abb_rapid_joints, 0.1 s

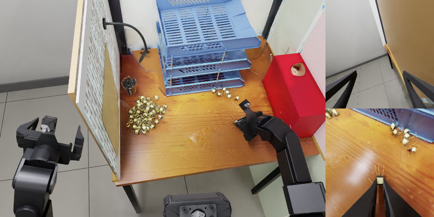R joints -14 26 4 -82 -29 35 56, 478 -261 28, 53 37 -76, 58 -82 1, 13. L joints 6 -27 20 141 30 -10 -81, 351 302 326, 93 -2 -36, -14 -95 -29, 99. Camera 30 51 931, 51 -3 -86, -6 -100 0
T_ROB_R: MoveAbsJ [-14.3,25.8,3.9,-82.1,-29.3,34.8,56.0], vmax, fine, tool0;
T_ROB_R: g_MoveTo 12.5;
T_ROB_L: MoveAbsJ [6.1,-26.9,20.2,141.1,30.2,-9.6,-80.7], vmax, fine, tool0;
T_ROB_L: g_MoveTo 99.4;

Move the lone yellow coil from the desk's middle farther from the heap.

T_ROB_R: MoveAbsJ [-13.8,25.8,4.2,-81.0,-28.9,35.2,55.5], vmax, fine, tool0;
T_ROB_R: g_MoveTo 0.0;
